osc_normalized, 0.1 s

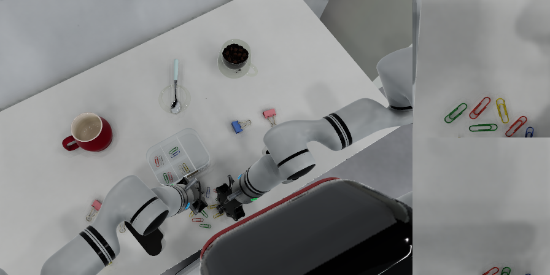R 169 -31 10, 2 35 -94, -100 5 0, 6. L 234 -4 11, 4 -35 -94, 99 10 0, 6. Camera 124 46 806, 27 -18 -95, -55 -83 0

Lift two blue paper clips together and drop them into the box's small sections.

[-0.006, -0.008, 0.046, -0.008, 0.005, 0.006, 1.00, -0.005, 0.011, 0.047, 0.013, 0.002, -0.002, 1.00]
